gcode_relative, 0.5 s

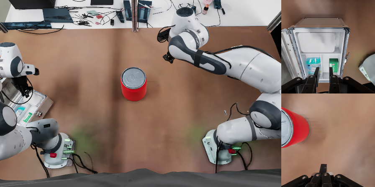R 406 -200 360, -1 -1 -100, 51 -86 0, 0. L 269 695 214, -38 18 -91, -42 -91 0, 22. Camera -181 3 1245, 40 -2 -92, -2 -100 1

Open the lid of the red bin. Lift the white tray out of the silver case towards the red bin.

T1 G91 G1 X-42.7 Y123.8 Z-36.0 A0.5 B-0.1 C10.3 S0.2
T2 G91 G1 X-5.0 Y3.1 Z-3.4 A0.1 B0.2 C0.0 S22.5
